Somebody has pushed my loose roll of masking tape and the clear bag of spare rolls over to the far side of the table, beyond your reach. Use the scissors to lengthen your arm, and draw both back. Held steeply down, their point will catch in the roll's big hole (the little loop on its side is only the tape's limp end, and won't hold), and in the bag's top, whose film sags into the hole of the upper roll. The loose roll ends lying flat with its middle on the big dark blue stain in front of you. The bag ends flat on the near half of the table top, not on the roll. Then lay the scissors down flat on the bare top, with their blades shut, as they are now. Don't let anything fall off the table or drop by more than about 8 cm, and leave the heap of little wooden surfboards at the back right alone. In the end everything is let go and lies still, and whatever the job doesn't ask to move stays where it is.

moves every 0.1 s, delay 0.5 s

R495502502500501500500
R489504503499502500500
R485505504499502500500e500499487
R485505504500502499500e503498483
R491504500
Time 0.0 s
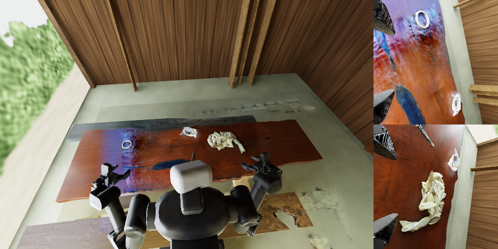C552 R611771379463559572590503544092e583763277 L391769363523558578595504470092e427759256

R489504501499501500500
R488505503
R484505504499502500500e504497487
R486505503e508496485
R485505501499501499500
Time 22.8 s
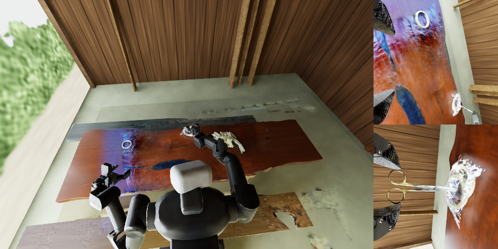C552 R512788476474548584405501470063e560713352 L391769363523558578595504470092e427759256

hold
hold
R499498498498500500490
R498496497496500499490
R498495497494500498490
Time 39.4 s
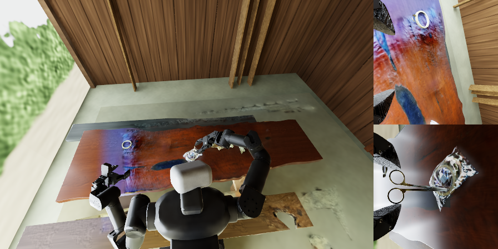C552 R519787409435576501499500400063e600689348 L391769363523558578595504470092e427759256

R505499488
R505499486
R504499486
R504499489
R503499491
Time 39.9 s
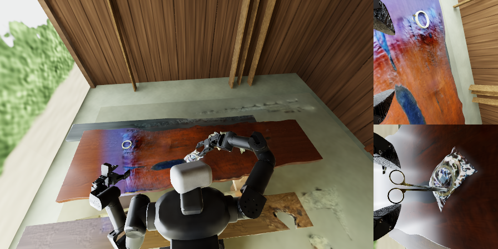C552 R521787403435576500499500400063e605687345 L391769363523558578595504470092e427759256

R503499492
R501498499500501501490
R499497506
R499490505500507500490
R499484500500511500490
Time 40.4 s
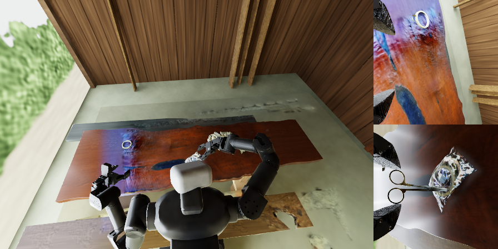C552 R523787396435576500499500400063e610686342 L391769363523558578595504470092e427759256

R498474498501513501490
R499469500501515501490
R498464500501515501490
R498463500501516501490
R497475500501509501490
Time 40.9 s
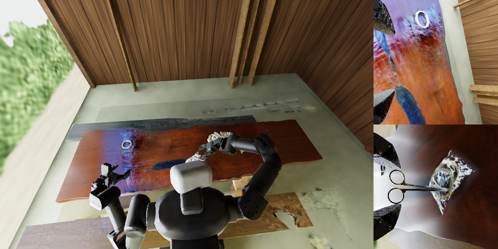C552 R524786396436576505492499400063e612684340 L391769363523558578595504470092e427759256

R496489500
R499497502
R500498502
R500498501
R499498501
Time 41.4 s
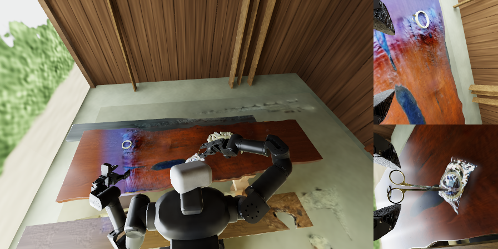C552 R525773395439576522465499406063e619677333 L391769363523558578595504470092e427759256

R499498501
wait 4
R500500500486517506490
R500500500472535512490
R501501502467541513490
R501502501467541513490
R501502502468541513490
R502503500467541514490
R503503500466541514490
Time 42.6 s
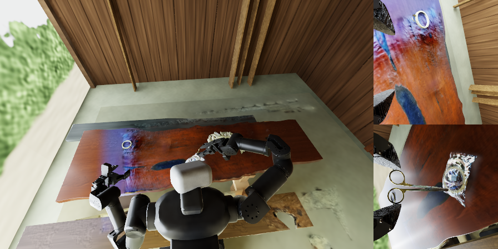C552 R524771395439576522449484416063e619677333 L391769363523558578595504470092e427759256

R503504499466541514490
R501503498467540514490
R499503495467540514490
R499502495467540513490
R498502494466539514490
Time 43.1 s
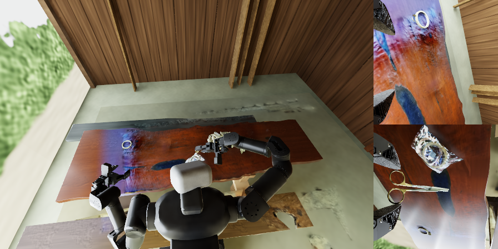C552 R524770396439576523422437498063e621682332 L391769363523558578595504470092e427759256

R497501496481522508490
R498500499496505502490
hold
hold
hold
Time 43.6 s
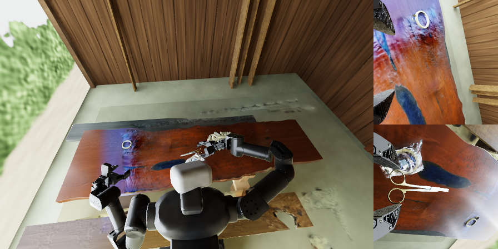C552 R525771396439576523471452583063e624685329 L391769363523558578595504470092e427759256

R497502502e499502502
R490505509501502503490e494505507
R480508517501505506490e488509515
R471514523500507508490e482515521
R461517528500510510490e475523526
R453522531500513512490e469531527
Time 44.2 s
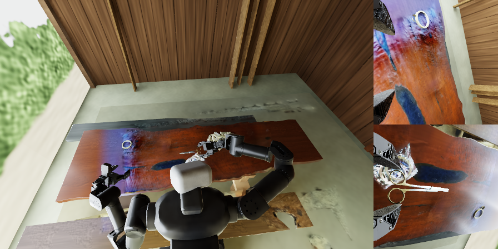C552 R525771395438576522482460590063e624686329 L391769363523558578595504470092e427759256

R447527530499515514490e463539526
R445531528497518516490e459546522
R446536524495521516490e455552516
R450542519493523516490e452556508
R456547511491525515490e451557500
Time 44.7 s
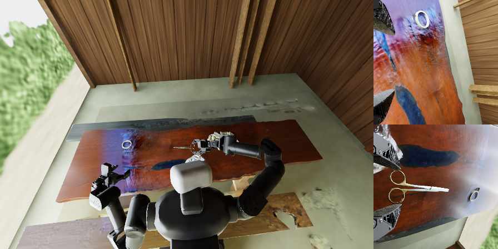C552 R510776407432566532501457590063e615694337 L391769363523558578595504470092e427759256

R466553503488527513490e452555492
R474556494487527511490e454551485
R482557486486526508490e457545480
R489556478485524505490e462538478
R494548476487520504490e469529480
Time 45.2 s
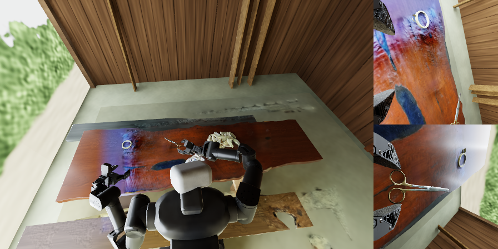C552 R483791420433550555546470584063e593717345 L391769363523558578595504470092e427759256

R496537478490514502490e478520483
R499523486494508501490e487512489
R499508494498503501490e495505496
hold
hold
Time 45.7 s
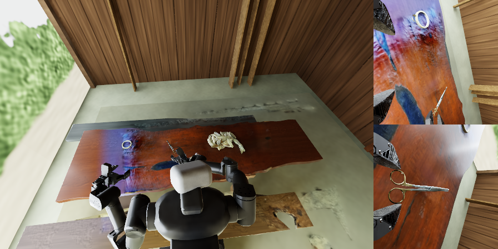C552 R474818416455556569582496557063e572739337 L391769363523558578595504470092e427759256

hold
hold
R500501500
R500503500
R499504500
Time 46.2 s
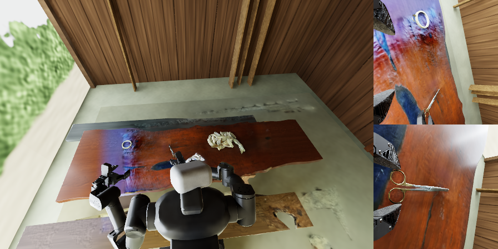C552 R473826411461561569588501548063e567744332 L391769363523558578595504470092e427759256

R498504499499500500490
R498504498
R498504499
R498504499
R499504499
R499504499
R499504499
R498502498
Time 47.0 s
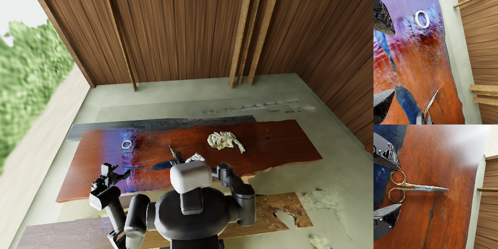C552 R474828411462561569588500548063e566744332 L391769363523558578595504470092e427759256

R498501498
R498501499
R498501499
hold
R499500499500500500517
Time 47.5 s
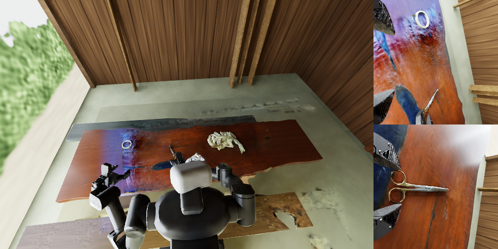C552 R474829411462561569588501547063e565745332 L391769363523558578595504470092e427759256

R499500499500500500517
R500500500500500500515
R500500500500500499507
hold
hold
hold
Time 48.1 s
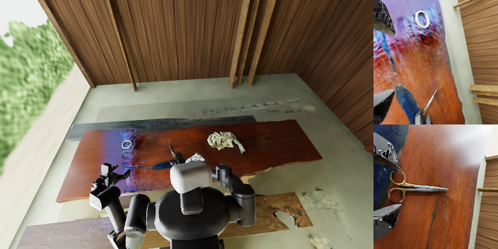C552 R473829411462561569588501548068e565745332 L391769363523558578595504470092e427759256

hold
R501490500
R500480500
R500466502
R500458503
R499471503
R499489502
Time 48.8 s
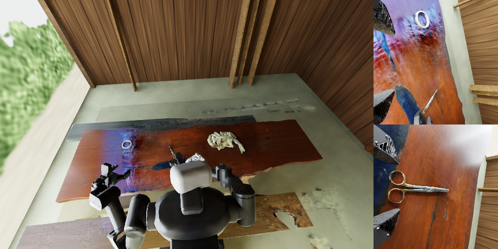C552 R473829411463562569588500548079e565744332 L391769363523558578595504470092e427759256

R502501500
R502502500
R502501500
R502501500
hold
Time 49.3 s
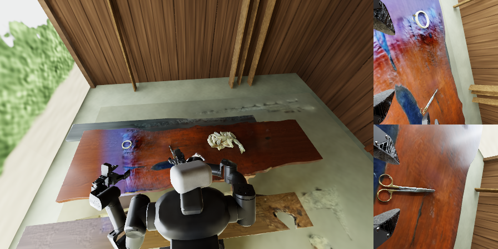C552 R473815411462561569588500548079e571741336 L391769363523558578595504470092e427759256

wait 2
R503499501e503499500
R512495505502499500500e511496502
R526490510504499499500e523489505
R539484515505498497500e533482507
R549480515505498496500e542476507
R558476513505498496500e549470504
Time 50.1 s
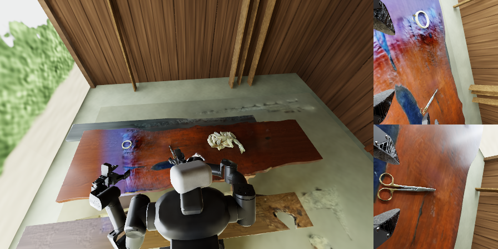C552 R473816411462562569588500548079e573740336 L391769363523558578595504470092e427759256

R565473508505498497500e554465499
R570471504504499497500e556461492
R572470497502501497500e556459485
R570468490501502499500e554459478
R565467484500503501500e550460471
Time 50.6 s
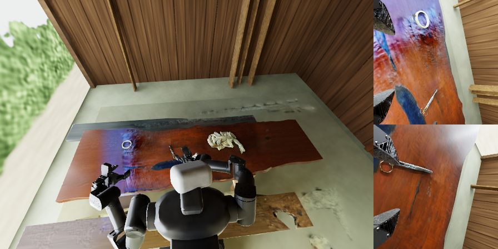C552 R488810416463559572587495549079e584734338 L391769363523558578595504470092e427759256

R559468478500504503500e545463465
R550468476500505504500e538468461
R541471474499505505500e531474461
R530472477499505506500e525479463
R523477480499505506500e518485468
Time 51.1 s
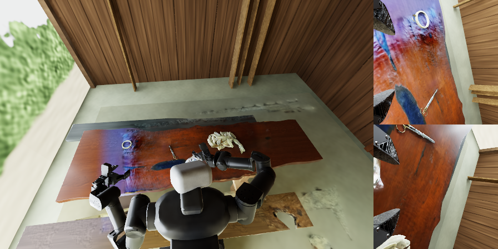C552 R527795417466557575587489547079e615714332 L391769363523558578595504470092e427759256

R514482485500503505500e512490475
R507489491500502503500e507495485
R501494497e502498494
R499497500
hold
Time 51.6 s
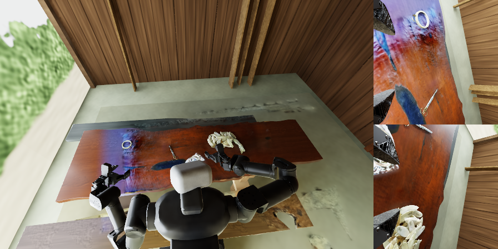C552 R550781406469555577592497539079e632700315 L391769363523558578595504470092e427759256

hold
hold
L501500501e500500500
L503501506501500500500e500501502
L506502512502501499500e501501504
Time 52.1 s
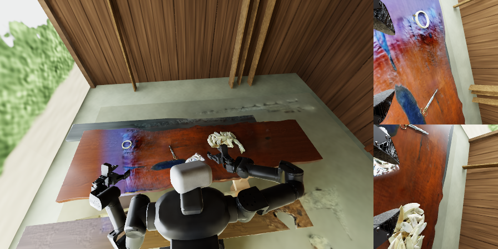C552 R553777402469555578593501537079e635698309 L391769363523558578595504470092e427759256

L511504518503501498500e501502506
L514505524504501498500e502502508
L519505529504502498500e502503510
L523505533505502497500e503503512
L527505537506502496500e504503513
L531505540506501495500e504503515
L535505542506501495500e505503516
L539504543506500494500e505503517
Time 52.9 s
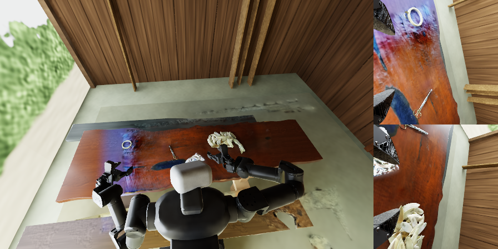C552 R553777402469555578593501537079e635698309 L394770372524554581595504469092e427760258

L543503544506500493500e505503518
L546503544506500493500e506502519
L548503543505499493500e506502520
L551504540503498492500e506501520
L553504538502497491500e507501520
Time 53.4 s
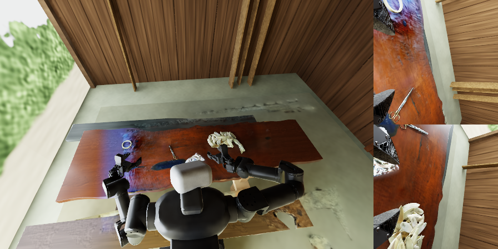C552 R553777402469555578593501537079e635698309 L405772390527544586595502469092e428761265

L553506535501496491500e507500520
L553509531500496492500e507500520
L552512527498495492500e507499520
L551516523496495492500e508498520
L549519518495495493500e508498520
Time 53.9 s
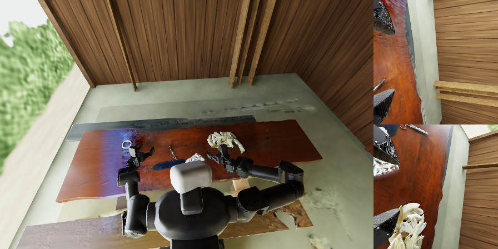C552 R553777402469555578593501537079e635698309 L428773415528530591596491474092e431762275

L546523513493494495500e507497519
L544527508491493496500e507497519
L541530503490493497500e507496519
L536533498489493499500e507496518
L531535493488493501500e507496517
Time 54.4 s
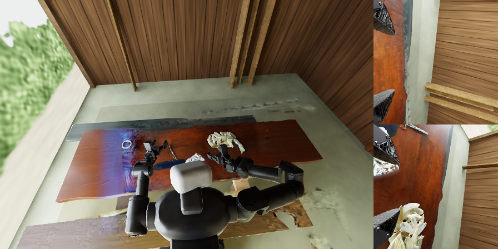C552 R553777402469555578593501537079e635698309 L449778430522528593596478484092e433762284

L527535489487493502500e506496516
L521536485487493503500e506495515
L516535483488494504500e505495514
L511534480488494505500e505495513
L506531479488494507500e505495512
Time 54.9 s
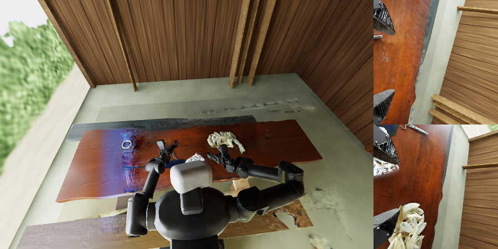C552 R553777402469555578593501537079e635698309 L467792434510542590595469503092e436760294

L502528479488494507500e505496511
L500525479490494507500e504496510
L498521481491495507500e503496509
L497518481492496506500e503497507
L495513485494496505500e502497506
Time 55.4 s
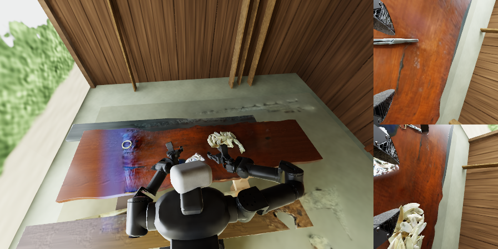C552 R553777402469555578593501537079e635698309 L476812425494564577594479525092e439758301

L496511487495497505500e502498505
L496508491496498504500e502498504
L498504495498499502500e501499503
Le501499501
hold
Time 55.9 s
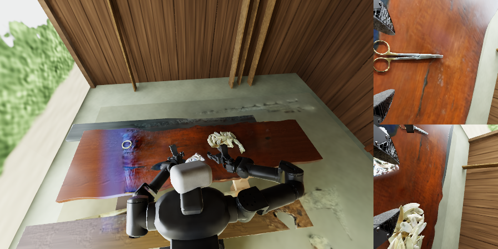C552 R553777402469555578593501537079e635698309 L475823415479575563593494538092e440756306

hold
hold
hold
L500501500500500500487
L500503500500500500487
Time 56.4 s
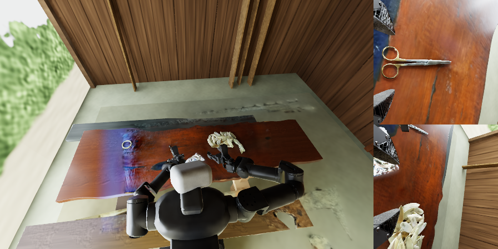C552 R553777402469555578593501537079e635698309 L473826411474577559592500540092e441756307

L500504499500500500489
L501503499
L502503499e498497505
L502504499e498496506
L499503500500500501500
L499504499
L500504499
L502504500
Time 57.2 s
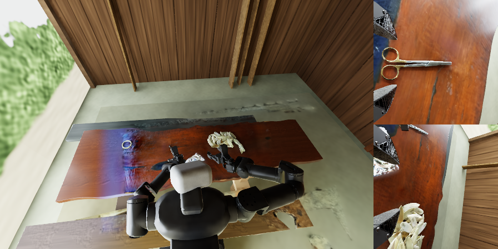C552 R553777402469555578593501537079e635698309 L473827411474577559591500540079e441756307

L502504500
L502504500e498496506
L501503500e498496507
L498503501
L499504500
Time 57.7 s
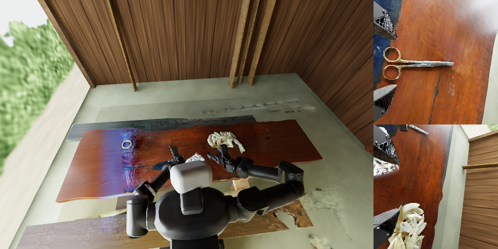C552 R553777402469555578593501537079e635698309 L473829411473577559591501541079e440755308

L500503500
L502503500
L502503500
L502503500
L501504500e499496506
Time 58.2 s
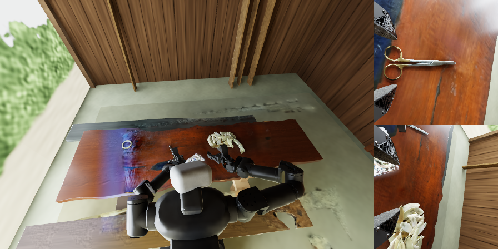C552 R553777402469555578593501537079e635698309 L473831411473577558591501541079e440754309

L500500500
L500500500500500500500
hold
hold
hold
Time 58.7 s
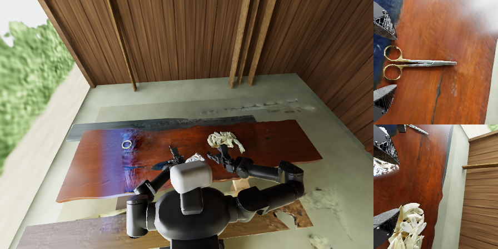C552 R553777402469555578593501537079e635698309 L473832411473576559591500541079e440754309

hold
L502498499500500500460
L502496498500500500460
L502497498500500499460
L499500498500500500460
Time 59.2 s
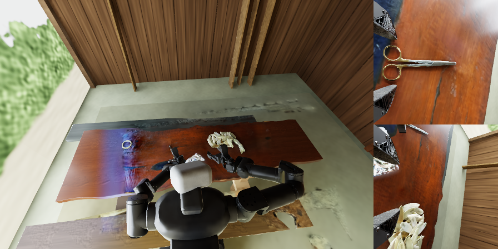C552 R553777402469555578593501537079e635698309 L473832411473576559591500541080e439753311

L497501499500500500460
L498501500500500500460
L498500500
hold
L498492500
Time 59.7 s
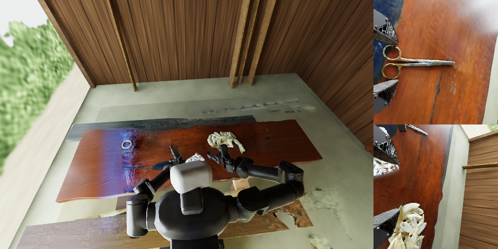C552 R553777402469555578593501537079e635698309 L474830411474576559591499541063e439753310

L499483500
L500471502
L500465503
L501476504
L500490503
hold
